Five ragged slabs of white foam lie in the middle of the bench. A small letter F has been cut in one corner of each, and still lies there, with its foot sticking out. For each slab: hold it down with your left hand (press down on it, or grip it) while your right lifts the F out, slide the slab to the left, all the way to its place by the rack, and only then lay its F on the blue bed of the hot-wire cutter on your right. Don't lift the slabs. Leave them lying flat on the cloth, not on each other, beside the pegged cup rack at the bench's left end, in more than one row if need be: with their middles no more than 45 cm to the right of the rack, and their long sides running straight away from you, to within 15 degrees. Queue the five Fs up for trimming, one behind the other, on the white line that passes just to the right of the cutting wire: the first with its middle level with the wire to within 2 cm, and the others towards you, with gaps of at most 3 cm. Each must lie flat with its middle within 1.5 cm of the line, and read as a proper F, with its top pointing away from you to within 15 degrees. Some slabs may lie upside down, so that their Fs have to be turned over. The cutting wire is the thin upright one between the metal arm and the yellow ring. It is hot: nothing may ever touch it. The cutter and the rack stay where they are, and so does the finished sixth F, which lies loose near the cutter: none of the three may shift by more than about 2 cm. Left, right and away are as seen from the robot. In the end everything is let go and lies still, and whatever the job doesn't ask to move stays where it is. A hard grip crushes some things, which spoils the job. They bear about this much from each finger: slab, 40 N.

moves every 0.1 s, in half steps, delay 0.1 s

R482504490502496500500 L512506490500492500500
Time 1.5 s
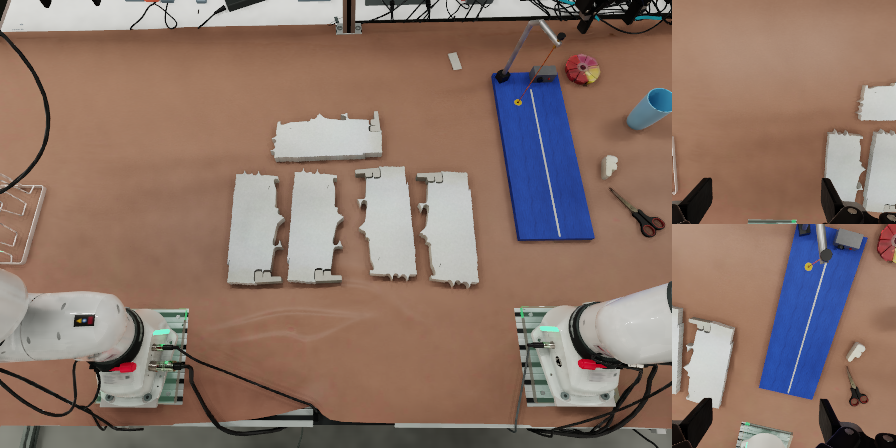C571 R622650398501599483597502522088e634592293 L380638405501600492600499501089e375594296

R466506481504492500500 L522514480502486502500
R431518461510484502500 L545534463504472502500
R403524444514476502500 L563550445506462502500
R380534422520470504460 L582572422508452502500
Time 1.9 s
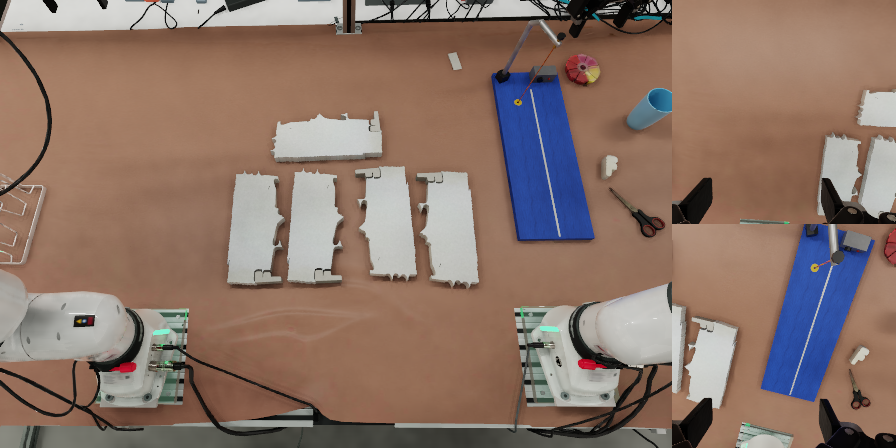C571 R617652397502599484596503526088e634591291 L383641404501600492600500509089e376593294

R368542405522466504460 L592588404510446502500
R364550395522466506460 L594606392510442500500
R366558393522466506460 L592618386510440500500
R368564395522466508470 L586630386510440498500
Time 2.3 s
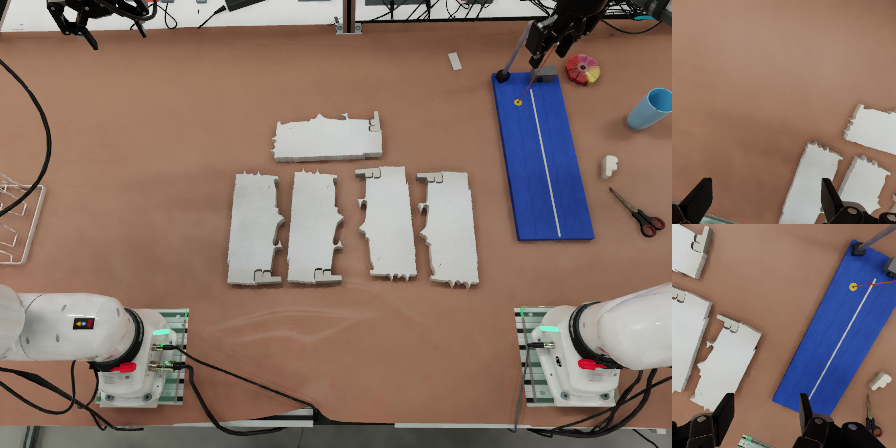C571 R596659387501600493590502543053e634589280 L397654395501600495594501534089e378590282

R366568399522468510480 L584636390510440496500
R366572401520468514491 L582642394508438494500
R364572401518468516500 L582644398508438492500
R364574403516468518500 L582646402506438492500
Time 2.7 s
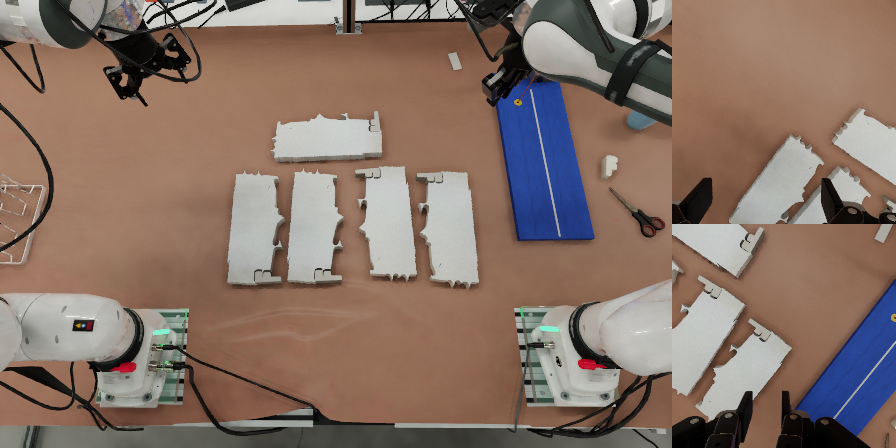C571 R575670374498600502581500559028e635588269 L412675382503600498580498561089e380589269

R364574403516466518500 L582648404506438490500
R364576405514466520500 L582652406504438490500
R364576407514464520500 L582654408502438488500
R364578409512464520500 L580656408498438488500
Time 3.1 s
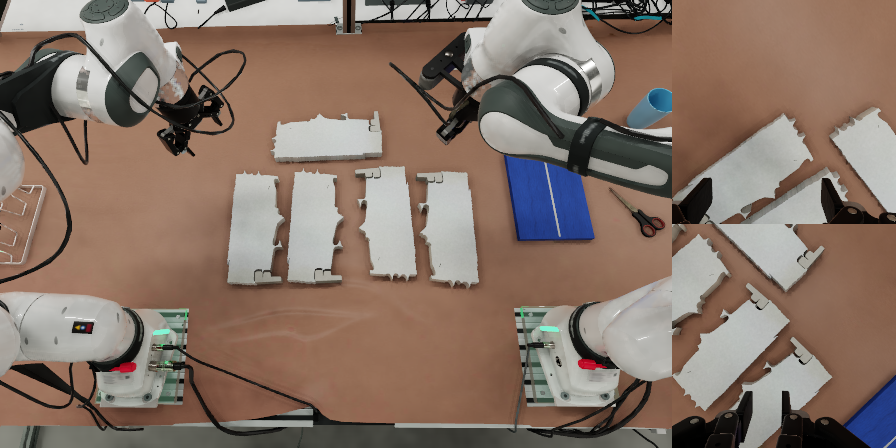C571 R553682360490599508569501572028e635588266 L426699369508600501557495582089e382589264

R360580411510464520500 L582660412496438488500
R356586415508464520500 L586668418492438488500
R352590417508464520500 L590678422488440486500
R350596419506464520500 L585668432486446486500
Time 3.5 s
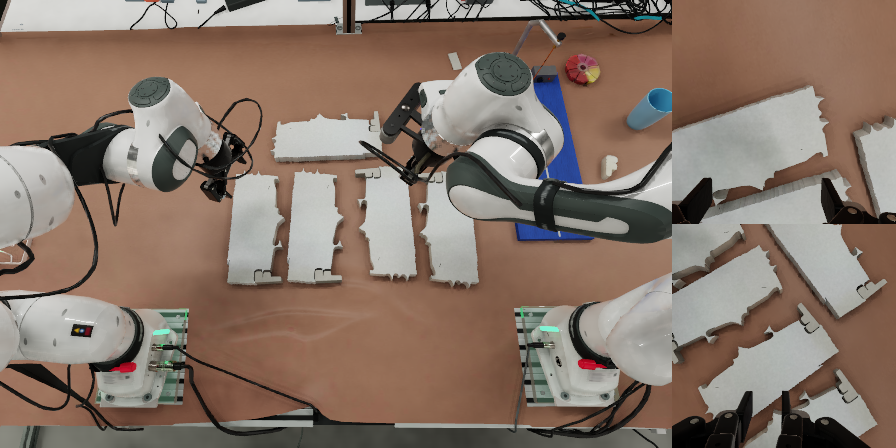C571 R533694347479597512555501584028e632588268 L438723356513599504529493595089e385590268

R348598419506464522500 L579656440484452486500
R348600419504464522500 L565626455486462488500
R348600419504464522500 L553598467488468490500
R346602419504464520500 L536572483492480494500
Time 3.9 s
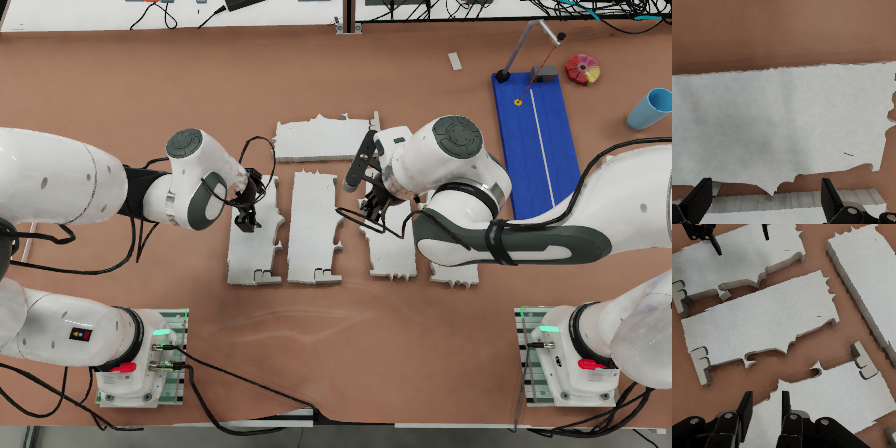C571 R512708334468594511538502592028e621590277 L448745346518598501507498600089e390592287

R340600421504464520500 L526554497496486496500
R333600425504464520500 L518538504498492496500
R329602425504464522500 L512530508
R329606427506464522500 L508524508
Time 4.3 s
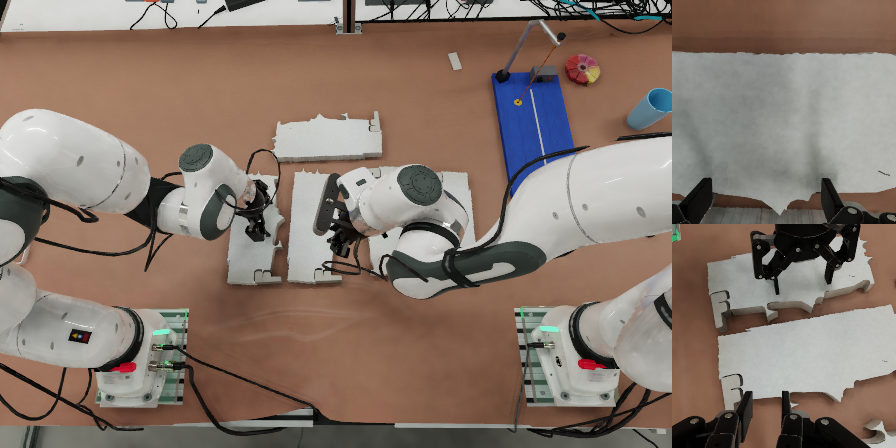C571 R491723321458590506521503598028e606597288 L451754344520598500501500600089e393597298

R329610427506464522500 L506520508
R343602437508468520500 L506516508
R357590445508472520500 L506514506
R383568462506478516500 L504512504
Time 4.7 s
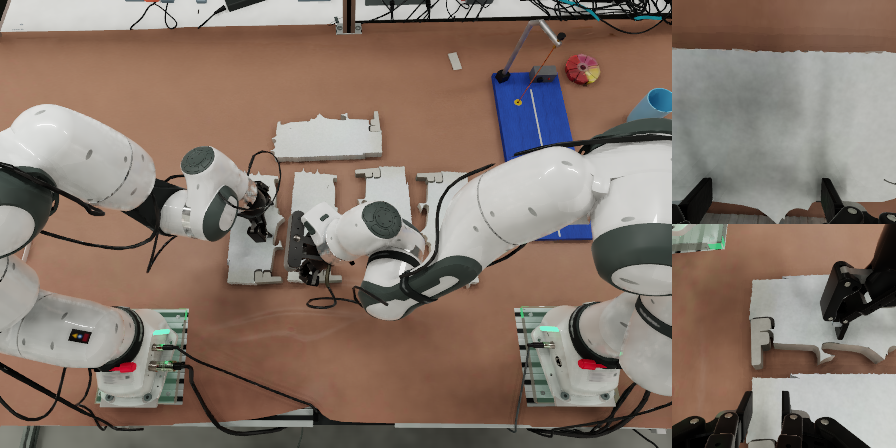C571 R471739308449586500504503600028e588611296 L451756344521598500499500600089e393598301

R404550474506482514500 L504512504
R434534491506488510500 L504512504
R456524501506492508500 L504512504
R472512503504496506500 L504512504
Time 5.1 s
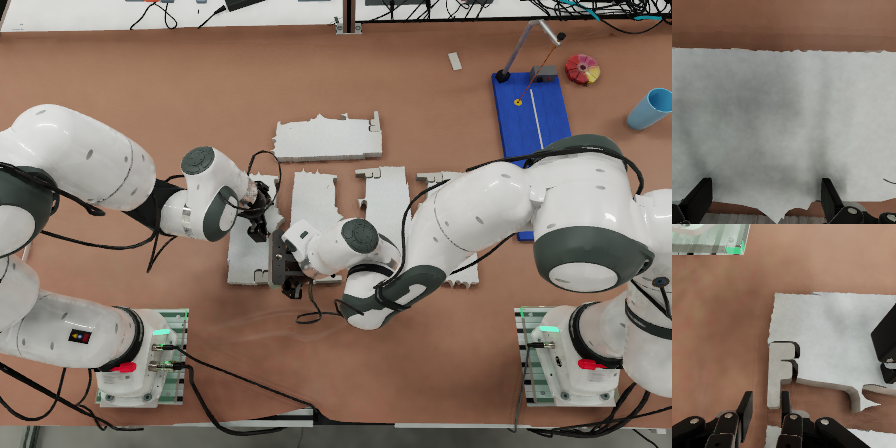C571 R459748303445583496496502600028e578622299 L452756344521598500499500600089e393598301

R480504504504496504500 L504512504
R484496502504498504500 L504512504
R484492502504498504500 L502512504
R486494502504498504500 L502512504
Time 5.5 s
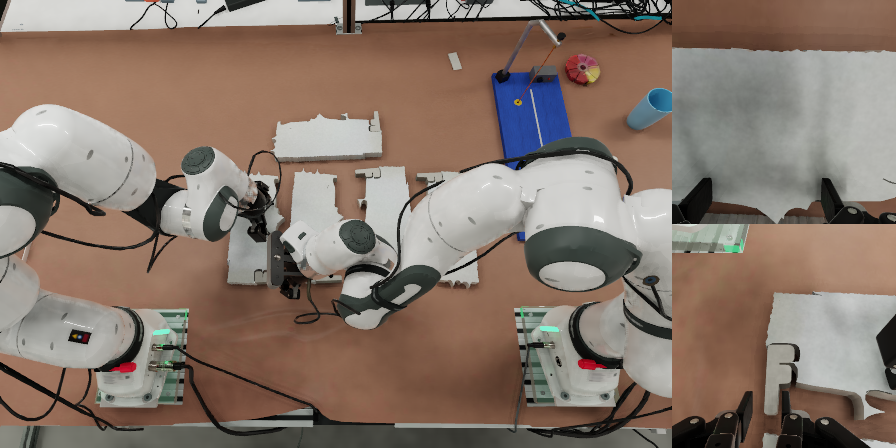C571 R458750303444583496495502600028e576624299 L452756344521598500500500600089e394598301

R486494502504498504500 L502512504
R488496500 L502512504
R492498500 L502512504
R494500500 L502512504
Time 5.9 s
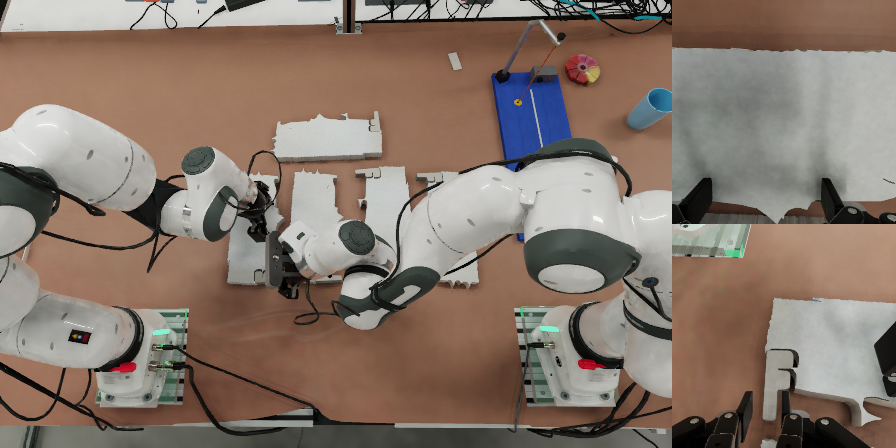C571 R457749303443582497495500600028e576625299 L452756344521598500500500600089e394598301

L502512504
L502512504
L502512504
L502512504
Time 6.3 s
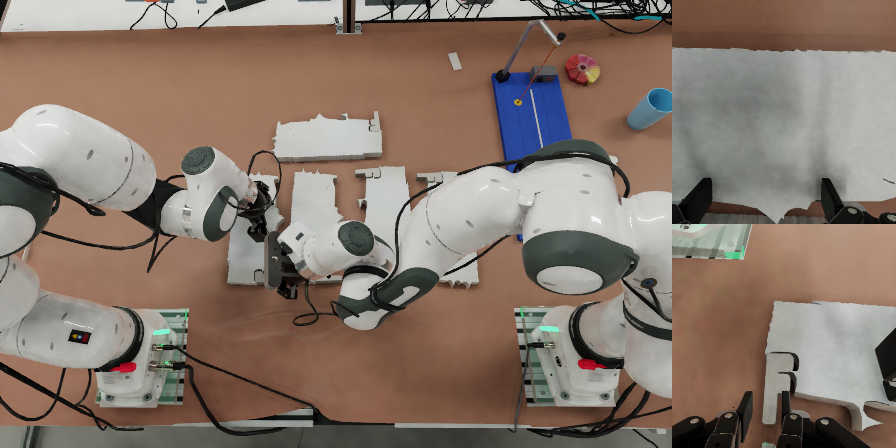C571 R456749304443582497494499600028e576625299 L452756344521598500500500600089e394598301

L502512504
L502512504
L502512504
R504512500 L502514502
R508526502 L500516500
R506542502 L500516500
R504552502 L500516500
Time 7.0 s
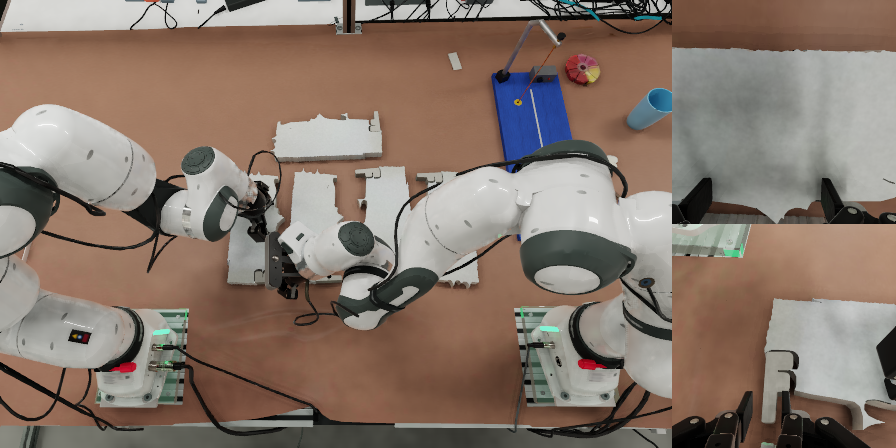C571 R457751304443582497494500600028e575626299 L452756344521598500500500600089e394598301

R502540500 L500516500
R496526500 L500516500
R494510500 L500516500
R494500500 L500516500
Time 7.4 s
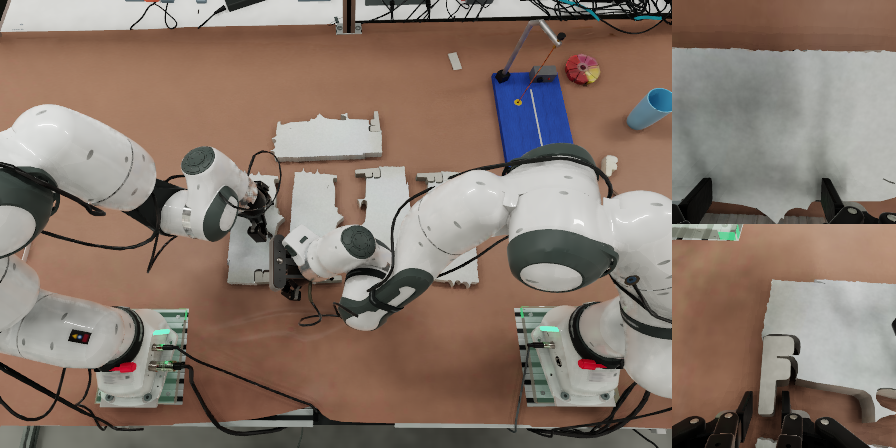C571 R458757304443582497495500600028e573630300 L452756344521598500500500600089e394598301

R496496500 L500516500
R500498500 L500516500
R502500500 L500516500
R502502500 L500516500
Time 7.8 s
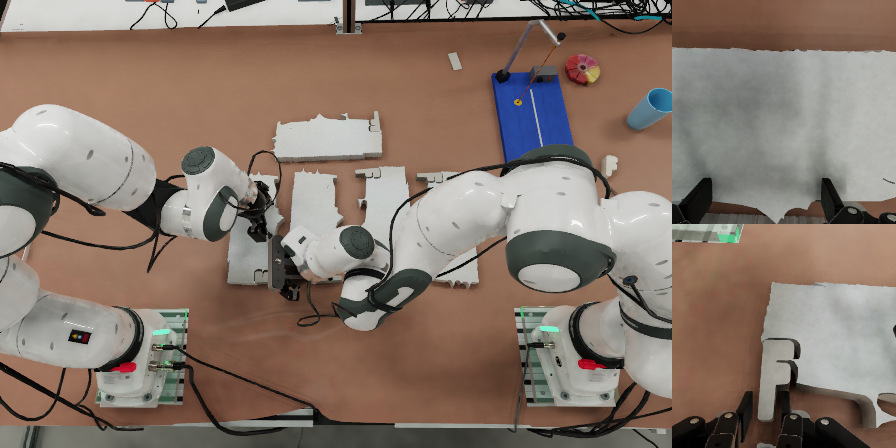C571 R457757304443582497495500600028e573630300 L452756344521598500500500600089e394598301

R502502500500498500472 L500516500
R502500500500498500472 L500516500
R502500500500498500473 L500516500
R502500500500500500487 L500516500
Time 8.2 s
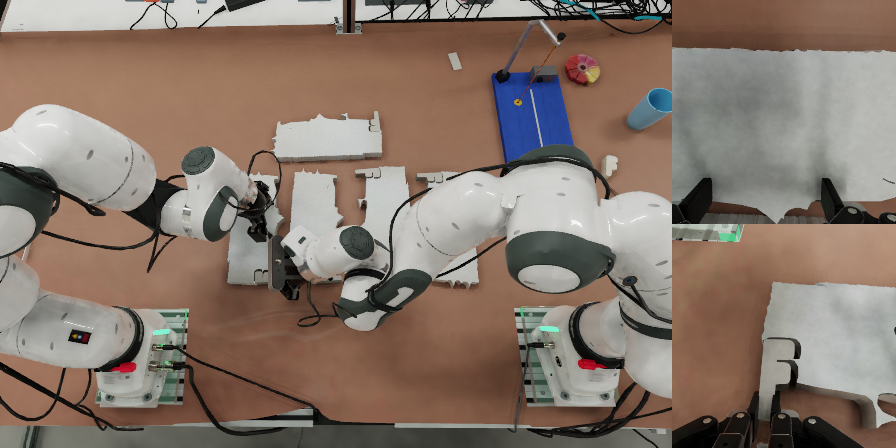C571 R457757304443582497494499600012e573630300 L452756344521598500500500600089e394598301

R502500500498500500491 L500516500
R502500500498500500491 L500516500
R502500500498500500491 L500516500
L500516500
L500516500
L500516500
L500516500
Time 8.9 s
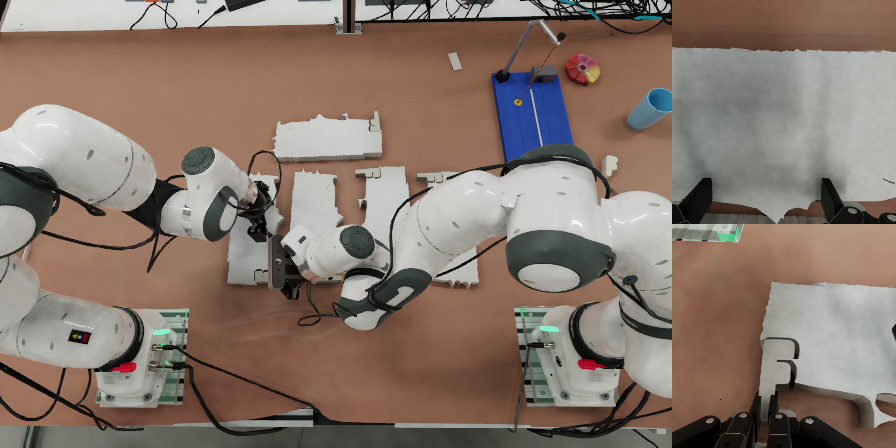C571 R457757304443582497494500600010e573630300 L452756344521598500500500600089e394598301

R502492498 L500516500
R502484498 L500516500
R502464498 L500516500
R504446498 L500516500
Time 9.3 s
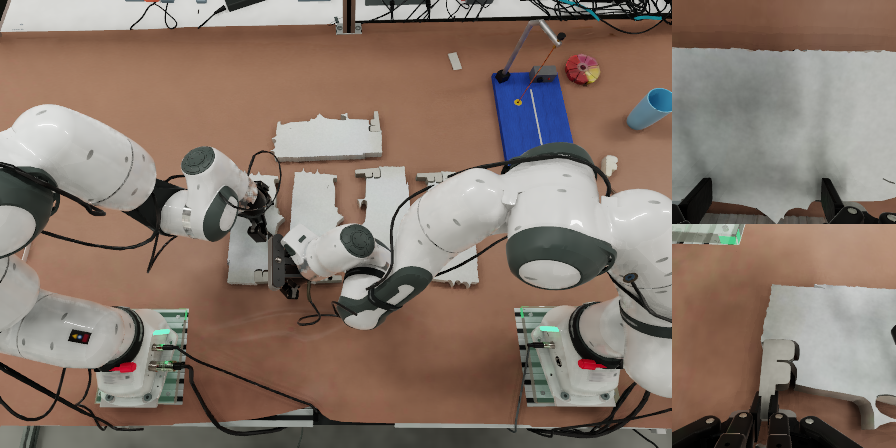C571 R456756304442582496494500600010e574630301 L452756344521598500500500600089e394598301

R506422500 L500516500
R506402498 L500516500
R506412498 L500516500
R506432496 L500516500
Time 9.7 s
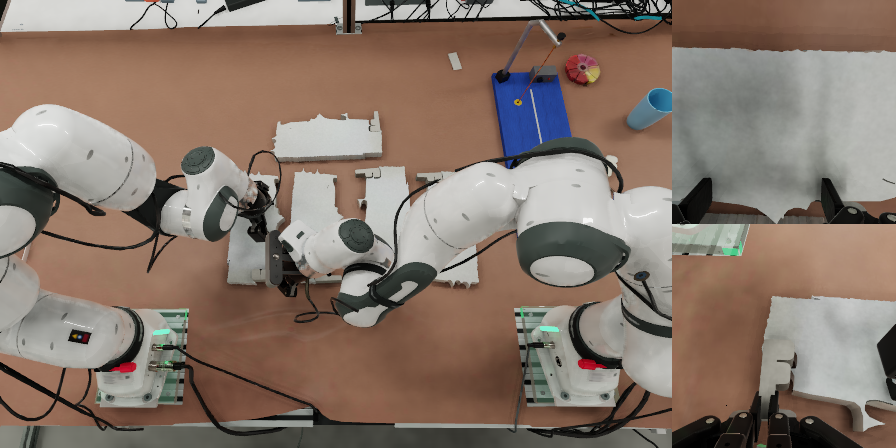C571 R456750304442582496494501600010e576627301 L452756344521598500500500600089e394598301

R510460492 L500484498
R518486492 L500452498
R520498494 L500440498
R518498496 L498430498
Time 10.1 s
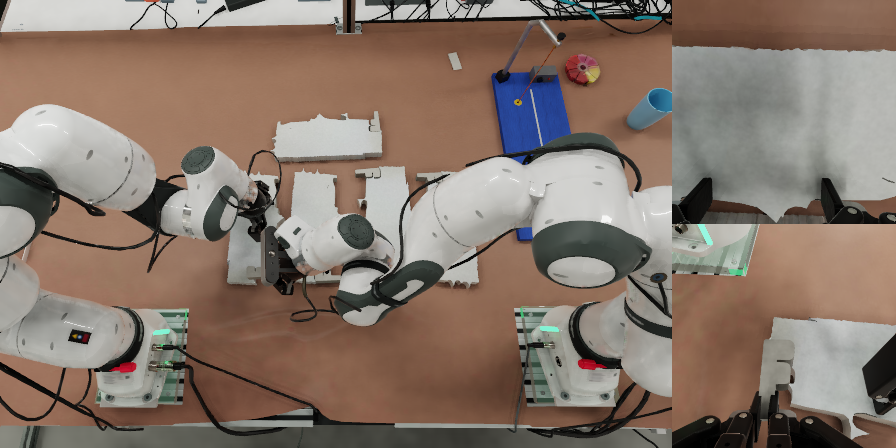C571 R455744304441581496493500600010e578623300 L452755344521598500499500600089e393598300

R514494498 L512438500
R510492500 L526452501
R508490502 L540466501
R504494504 L550478499
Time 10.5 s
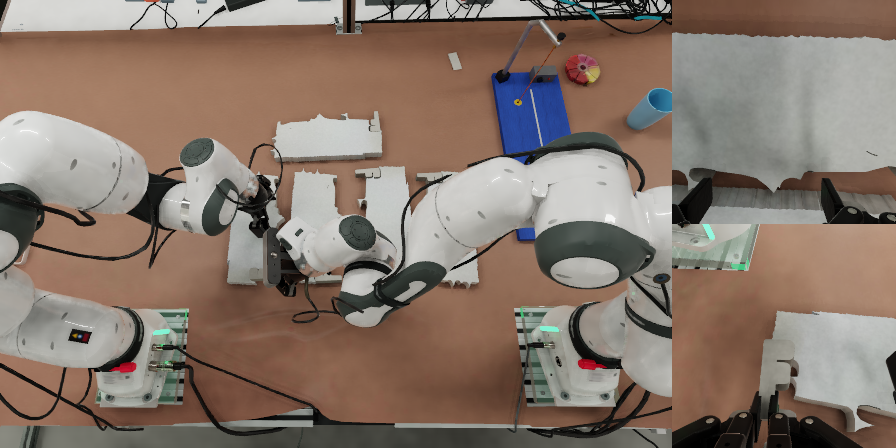C571 R457744303442582496493500600010e579622300 L455749345522598500499500600089e393596295

R502498504 L538504499
L520532500
R498504500 L506536500
R496504498 L502530504
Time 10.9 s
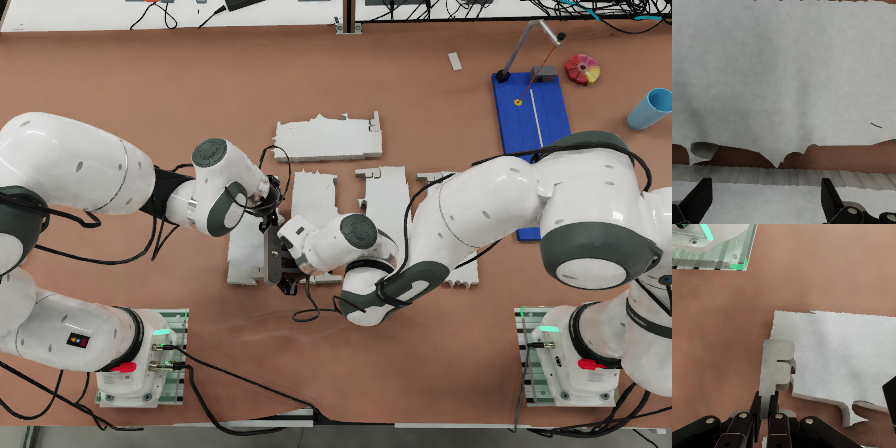C571 R457743304443582496494500600010e580620299 L460749344521598500500500600089e394596296

R496504498 L504516506
R494504498 L506504506
R494504498 L506496506
R494504498 L504494506
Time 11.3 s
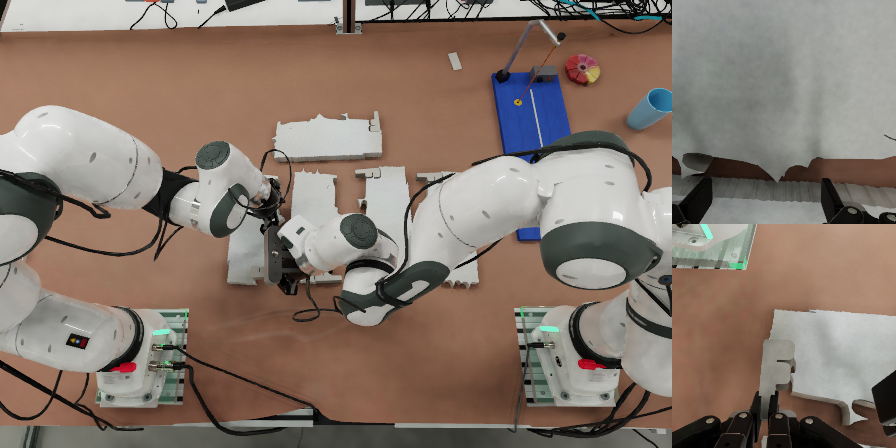C571 R458743304443582496494500600010e580620299 L460753344521598499499501600089e395598300

R496504498 L502494504
R496502498 L500496502
R496502500
R496502502
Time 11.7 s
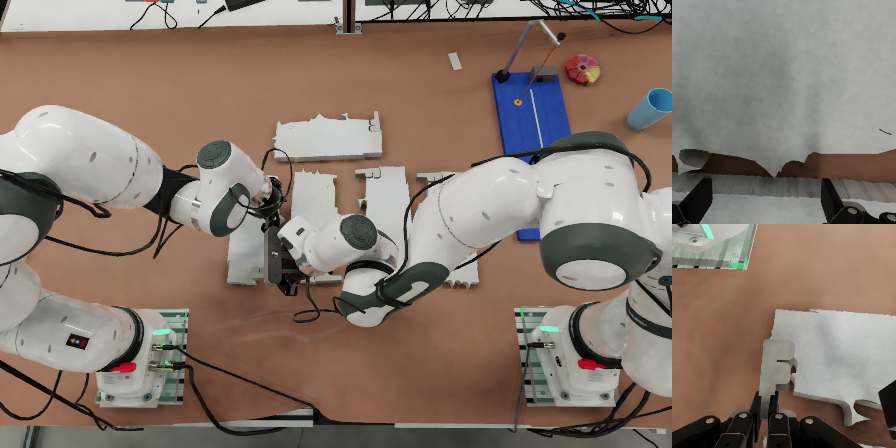C571 R458743304443582496494500600010e579621299 L461753345521598500499501600089e395598300

R496502502
R496502502
R494502502
R494500500
R494500502
R494498502
R494498502
R496498500
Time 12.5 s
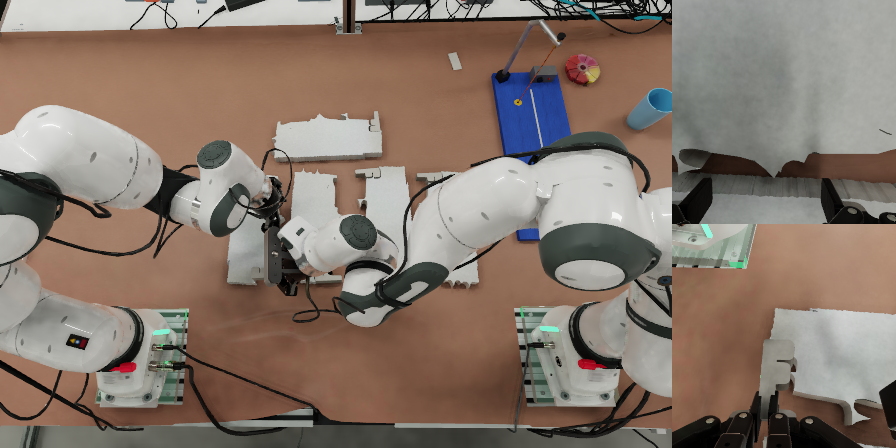C571 R457743304443582496494500600010e579621299 L461753345521598500499500600089e395598300

hold
hold
hold
hold
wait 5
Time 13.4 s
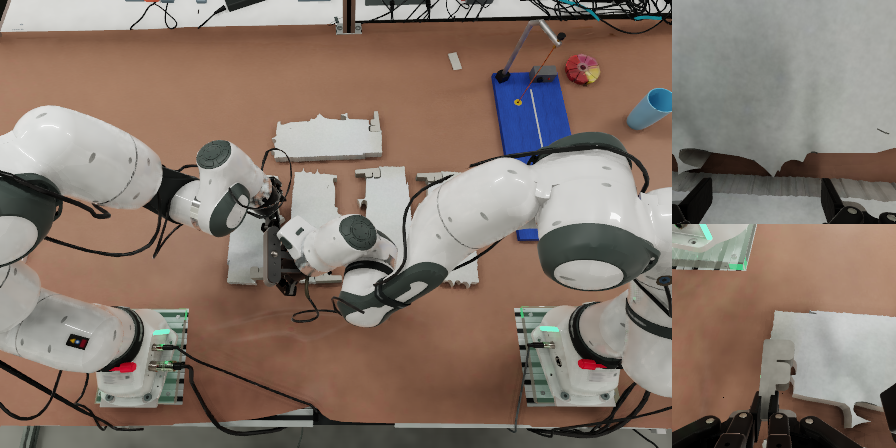C571 R457743304443582496494500600010e579621299 L461752345521598500499500600089e395598300

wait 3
R520484512500504500491 L500516500
R540466525500508500491 L500534500
R579454548498518498491 L502544500
R619446566498526496491 L504552502
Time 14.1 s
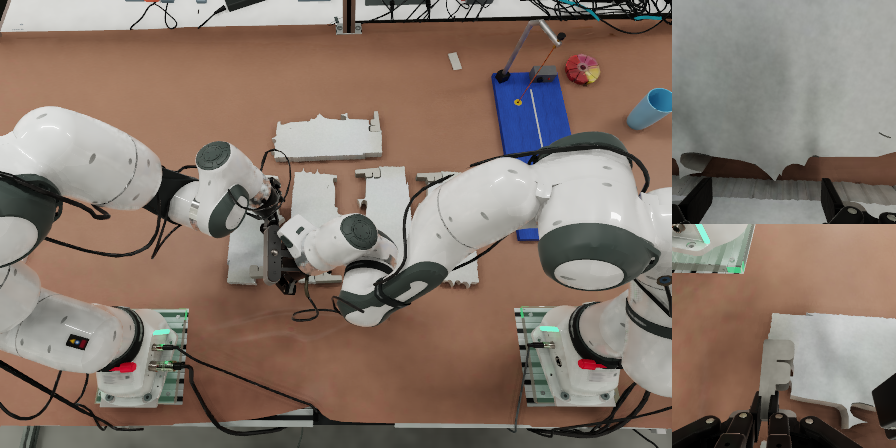C571 R457742305442581497496500600010e580620299 L460753345521598500499500600089e396598300

R660448583496534496491 L508548500
R686454590496538494491 L510540502
R702468590496542494491 L512532504
R704478586494542494491 L512524506
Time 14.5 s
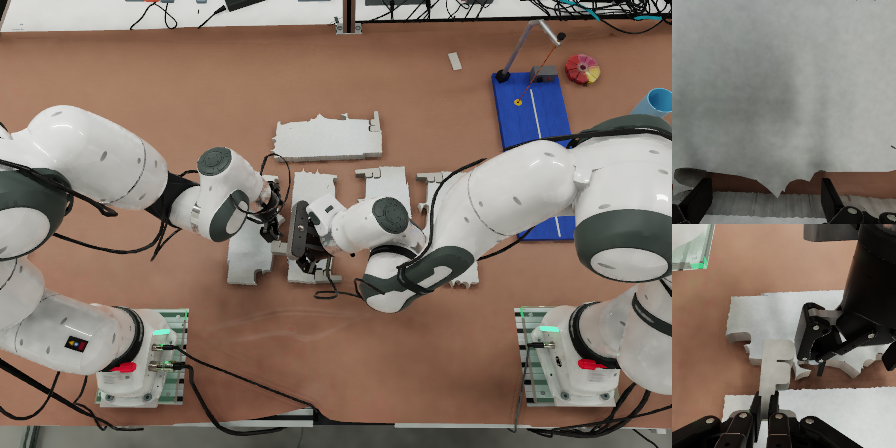C571 R473737319442581506511501599010e589612300 L459757344520598501499500600089e397600302

R702484582494544496491 L514522508
R698486582496544498491 L514522508
R696486582496544498491 L514522506
R692486580496544498491 L512520506
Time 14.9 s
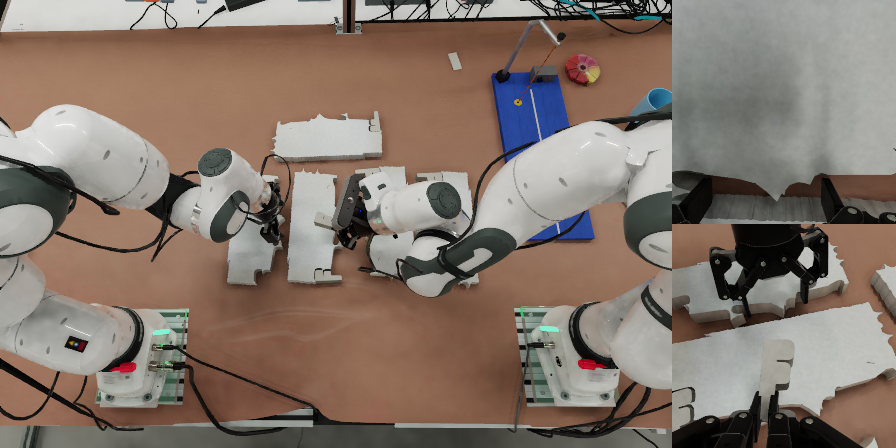C571 R499736335445582517531502595010e601604301 L459757344520598501499499600089e397600303

R690486580498544498491 L496514506500506500500
R687484578498544498491 L478506506502514500500
R685484576498544498491 L448502507502520502500
R685486578500544496491 L418498506504526502500
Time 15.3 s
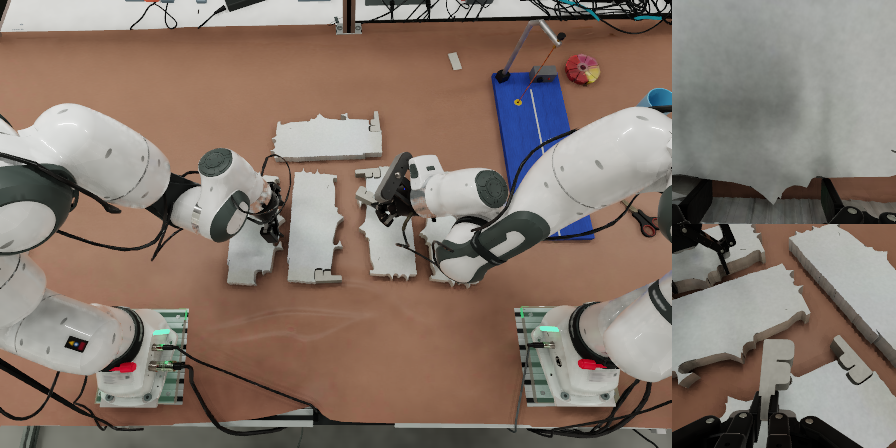C571 R524736350450582528551502586010e610600301 L458758345520598501502499600089e397601304

R685484578500544496491 L380494510504534504500
R683486578500544498491 L352490511504540506500
R681484576500546498491 L330488521502544508500
R679486576500544498491 L317488526500548510500
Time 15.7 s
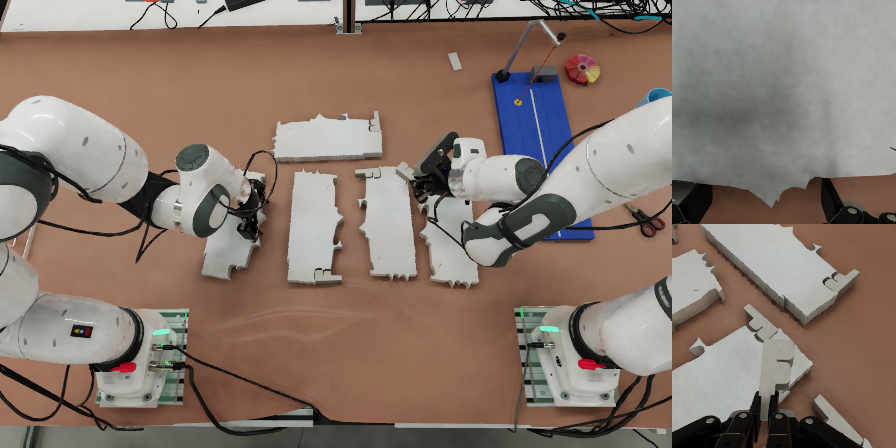C571 R549736365459582539568499573010e617597301 L443759347519598499517497599089e389599305

R677486574500544498491 L315490536500550510500
R673486573500544500491 L321490546500552510500
R671486573500544500491 L327498559500552510500
R669488573500544500491 L333504569500552510500
